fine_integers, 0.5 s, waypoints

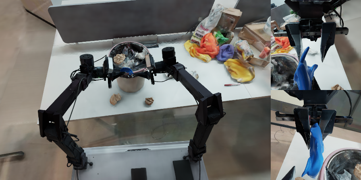R 373 -15 303, -4 99 -13, 97 7 22, 34. L 371 46 308, 9 -99 -13, -97 -6 -22, 10. Camera -158 13 957, 54 -2 -84, -7 -100 -1
37287,-1508,30296,-11422,-14945,-12679,3408,37104,4585,30834,12615,-14387,13639,1028

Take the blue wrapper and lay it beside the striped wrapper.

36791,-6097,29203,-12844,-14545,-12784,3956,38437,13176,29596,13966,-15091,13881,0
